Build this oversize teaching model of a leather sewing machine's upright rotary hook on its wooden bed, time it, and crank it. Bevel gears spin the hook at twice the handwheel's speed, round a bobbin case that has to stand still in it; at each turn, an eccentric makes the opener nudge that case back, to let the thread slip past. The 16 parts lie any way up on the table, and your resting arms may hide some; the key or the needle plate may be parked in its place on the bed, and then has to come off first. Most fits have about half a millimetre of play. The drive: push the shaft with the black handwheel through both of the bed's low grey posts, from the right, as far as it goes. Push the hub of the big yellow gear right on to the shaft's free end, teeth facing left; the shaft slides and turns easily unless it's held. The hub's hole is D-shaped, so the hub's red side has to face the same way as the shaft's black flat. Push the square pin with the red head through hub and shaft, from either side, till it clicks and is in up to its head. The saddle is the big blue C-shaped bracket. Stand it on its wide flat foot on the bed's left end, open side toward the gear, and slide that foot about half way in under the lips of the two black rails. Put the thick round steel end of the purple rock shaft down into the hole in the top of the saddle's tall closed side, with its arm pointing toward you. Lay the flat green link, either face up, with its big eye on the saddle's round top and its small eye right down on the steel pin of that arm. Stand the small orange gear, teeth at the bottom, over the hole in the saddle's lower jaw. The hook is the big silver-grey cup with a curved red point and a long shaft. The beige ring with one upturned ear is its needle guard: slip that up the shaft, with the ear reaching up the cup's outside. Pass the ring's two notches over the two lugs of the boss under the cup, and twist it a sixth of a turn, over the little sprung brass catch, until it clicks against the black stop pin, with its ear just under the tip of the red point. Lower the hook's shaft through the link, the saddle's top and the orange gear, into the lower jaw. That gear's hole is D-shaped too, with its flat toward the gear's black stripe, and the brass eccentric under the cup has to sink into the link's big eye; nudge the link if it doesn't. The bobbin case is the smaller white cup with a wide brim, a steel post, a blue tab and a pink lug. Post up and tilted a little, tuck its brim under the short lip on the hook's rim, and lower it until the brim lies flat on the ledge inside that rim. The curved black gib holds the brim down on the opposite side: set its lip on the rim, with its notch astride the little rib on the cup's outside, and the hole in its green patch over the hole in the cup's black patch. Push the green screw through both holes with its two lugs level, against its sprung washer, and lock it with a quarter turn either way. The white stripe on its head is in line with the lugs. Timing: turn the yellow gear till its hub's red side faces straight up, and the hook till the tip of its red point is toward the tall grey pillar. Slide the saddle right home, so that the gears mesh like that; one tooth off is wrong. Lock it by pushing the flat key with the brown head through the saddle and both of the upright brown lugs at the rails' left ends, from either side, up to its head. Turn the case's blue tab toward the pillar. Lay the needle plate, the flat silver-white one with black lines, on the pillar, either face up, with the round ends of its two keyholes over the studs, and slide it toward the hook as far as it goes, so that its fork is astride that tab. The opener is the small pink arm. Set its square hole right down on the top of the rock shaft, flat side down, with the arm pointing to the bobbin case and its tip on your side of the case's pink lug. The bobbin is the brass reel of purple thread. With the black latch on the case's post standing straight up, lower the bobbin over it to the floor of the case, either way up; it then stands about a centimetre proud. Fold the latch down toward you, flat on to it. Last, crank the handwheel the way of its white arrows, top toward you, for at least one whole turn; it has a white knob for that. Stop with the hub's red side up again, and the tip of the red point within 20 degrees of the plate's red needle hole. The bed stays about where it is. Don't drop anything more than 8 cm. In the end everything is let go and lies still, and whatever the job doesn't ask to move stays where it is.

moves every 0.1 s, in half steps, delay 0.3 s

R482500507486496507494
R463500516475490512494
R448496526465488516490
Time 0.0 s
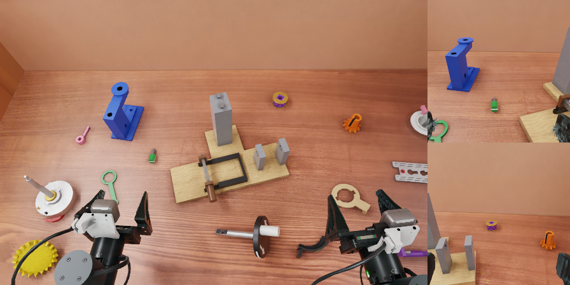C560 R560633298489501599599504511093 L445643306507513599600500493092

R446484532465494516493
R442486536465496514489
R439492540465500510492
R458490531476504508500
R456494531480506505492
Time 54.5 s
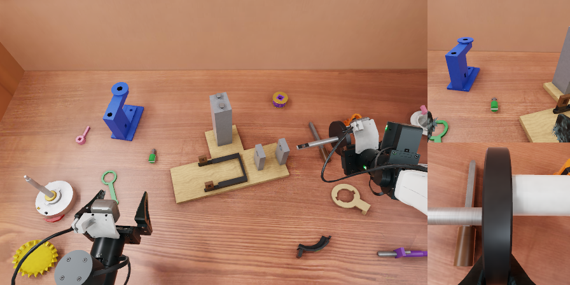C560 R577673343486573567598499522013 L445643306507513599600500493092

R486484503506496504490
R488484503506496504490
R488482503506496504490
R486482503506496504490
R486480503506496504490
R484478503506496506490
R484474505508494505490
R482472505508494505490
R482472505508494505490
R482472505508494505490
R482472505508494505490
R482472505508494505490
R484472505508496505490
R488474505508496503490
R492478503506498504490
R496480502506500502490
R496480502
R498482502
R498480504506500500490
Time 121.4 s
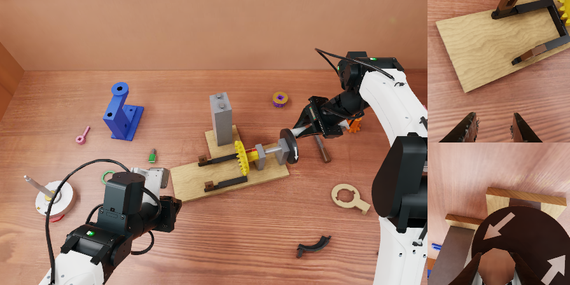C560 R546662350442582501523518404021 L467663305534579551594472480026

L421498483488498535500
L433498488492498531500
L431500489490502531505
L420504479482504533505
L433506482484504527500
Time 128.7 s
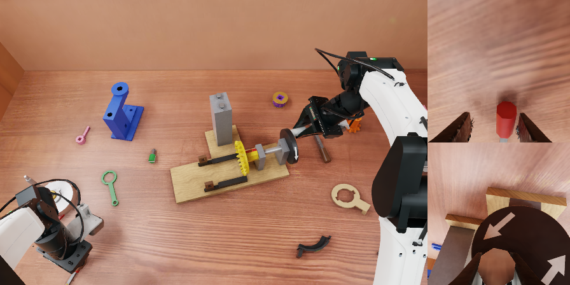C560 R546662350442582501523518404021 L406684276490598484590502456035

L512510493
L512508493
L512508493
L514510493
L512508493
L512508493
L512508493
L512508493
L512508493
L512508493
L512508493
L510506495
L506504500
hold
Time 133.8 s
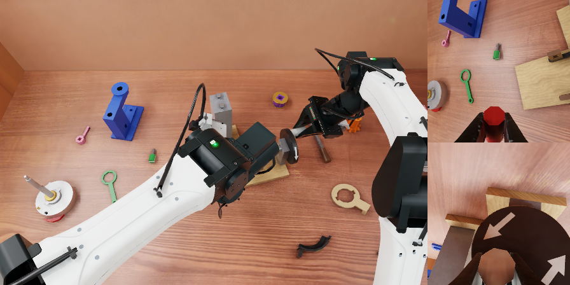C560 R546662350442582501523518404021 L481630319458569558587550504013

L574410559555494476490
L570414555550494475490
L565420550546496475490
L544436535535496482490
L546448533533496482490
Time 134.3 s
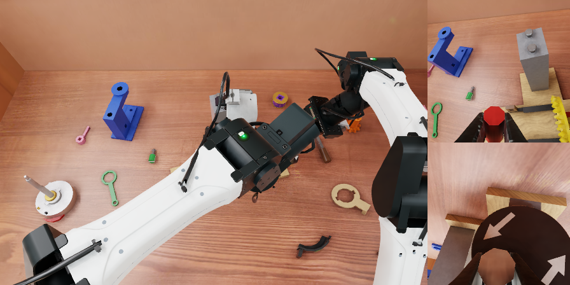C560 R546662350442582501523518404021 L499618331469555577594528517013

L559456540534498476490
L557490536533498478490
L544528523523498486490
L523552511514496499490
L510570503508496505490
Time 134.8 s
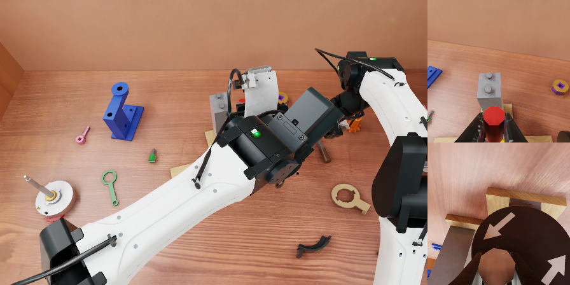C560 R546662350442582501523518404021 L512611340481543589598500520013

L504576500507496508490
L498580496505496510490
L498578494503496512490
L498568494503496512490
L498554494503496510490
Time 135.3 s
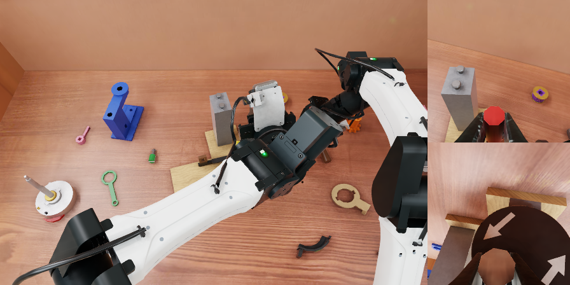C560 R546662350442582501523518404021 L516626342484539591598493520013

L496542496505494510490
L496532496505494508490
L496526496505494508490
L496520496504494506490
L498516496506494506490
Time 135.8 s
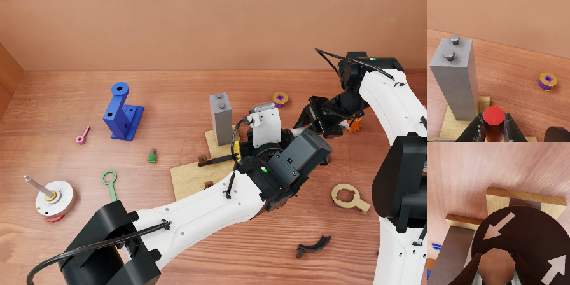C560 R546662350442582501523518404021 L516638341484539590598496520013

L498514496506494504490
L498516496506494506490
L498516496504494506490
L498512498504494506490
L496506498506494504490
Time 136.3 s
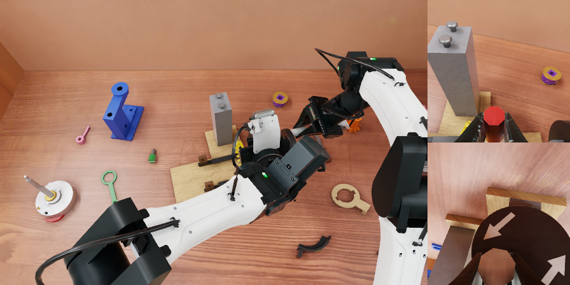C560 R546662350442582501523518404021 L516642340484539590598497519013

L496500498506494504490
L496500498506494504490
L496496498506494504490
L496498498506494504490
L496496498506494504490
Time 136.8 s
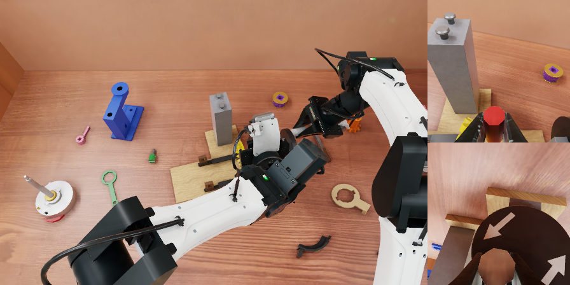C560 R546662350442582501523518404021 L516644340483539590598497519013

L496496498506494504490
L496496498506494504490
L496496498506494504490
L496496498506494504490
L498498498504496504490
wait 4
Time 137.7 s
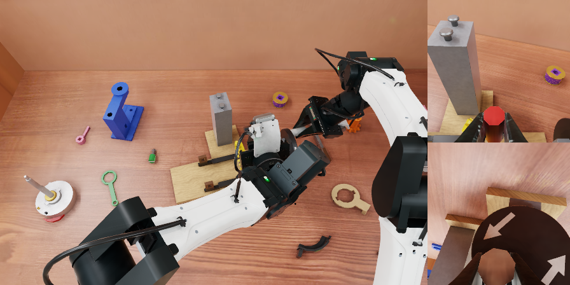C560 R546662350442582501523518404021 L516644340481537591598498521013

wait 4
R504496496
R505494490500502500490
R507492487
R509490481
R511488477
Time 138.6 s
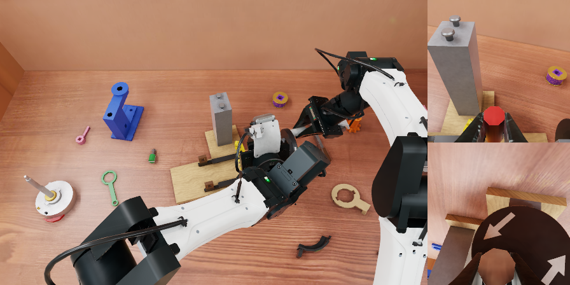C560 R546662350442582501523518404021 L516644340481537591598499521013

R512488473
R511490477
R509494483
R507496487
R507496487
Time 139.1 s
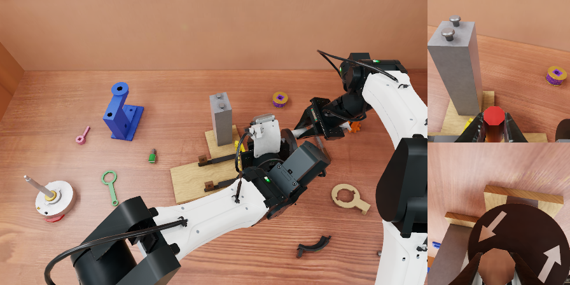C560 R546661348442582502523519404021 L516644340481537591598499521013

R507496487
R507496487
R507496487
R507496487
R507496491
R505498492
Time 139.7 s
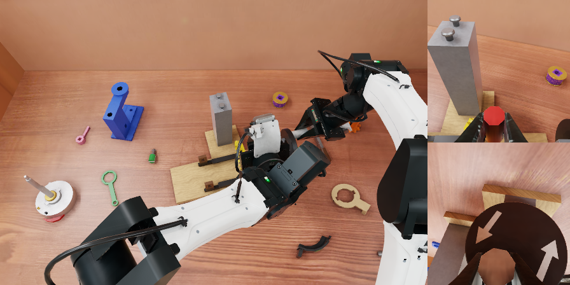C560 R546661348442582503523519404021 L516644340481537591598499521013

R506498494
R506498494
R506498494
R506498494
R506498494 L497502508494498498490
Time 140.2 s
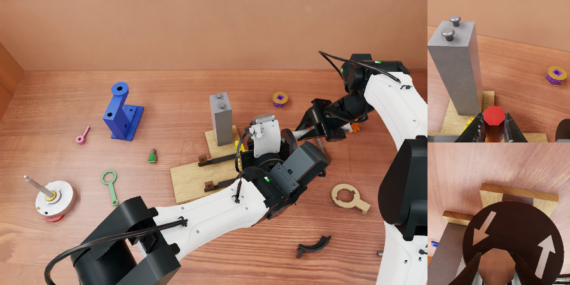C560 R547661347442582502523519404021 L516644340481537591598499521013

R506498496 L495504514488498497490
R506498496 L495504520484498493490
R506498496 L497502518485500491490
R506498496 L493508520485498489490
R506498496 L493514520483498491490
R506498496 L495514516487500493490
R506498496 L499512510491500493490
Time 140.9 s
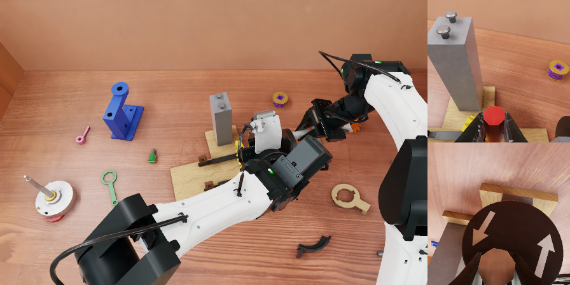C560 R547661347442582502523519404021 L516645341480544588598500522013

R506498496 L500510504496500494490
R504498498 L498508504
L496506504
L496504504
R504500502 L496504504
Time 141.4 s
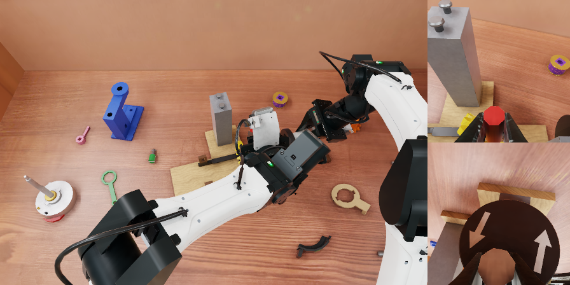C560 R547661347442582502523518404021 L516646342481548586598499522013

R504500502 L498504504
L496504504
L496502504
L494502504
L494500504
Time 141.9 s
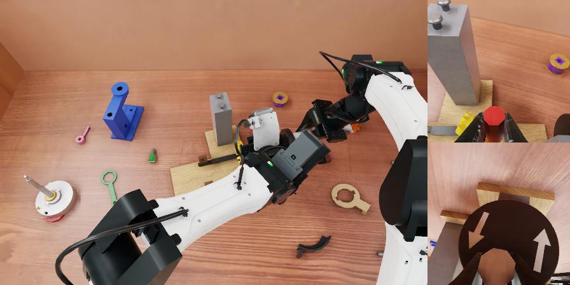C560 R547661347442582502523518404021 L516647342482549585598498522013

L494500506
L494500506
L494502504
L494500504
L494500506
L494500506
L494500504
L494500506
L494500506
L494500506
L494500504
L494500504
L494500504
L496500504
L496500504
L496500504
L496500504
L496500504
L496500504
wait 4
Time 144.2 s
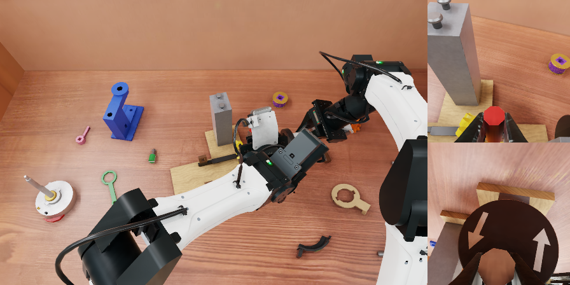C560 R547661347442582502523518404021 L516647343482549585597498522013

hold
hold
L498500502
L494502504498500500490
L494504504
L496504502496500500490
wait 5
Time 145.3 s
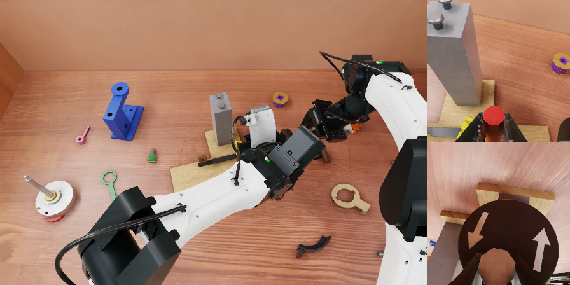C560 R547661347442582502523518404021 L515648343481550584597498523013

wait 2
L502502498
L506504496
L506506494
L506506494502502500490
L505506492
L505510492
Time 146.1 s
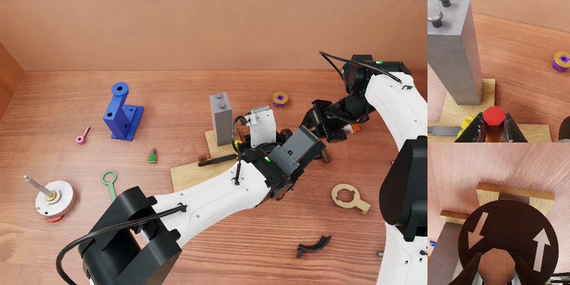C560 R547661347442582502523518404021 L515648343481551584597499523013

L501518488
L501522486
L499524486498502506490
L495524486496500506490
L495522486498500506490
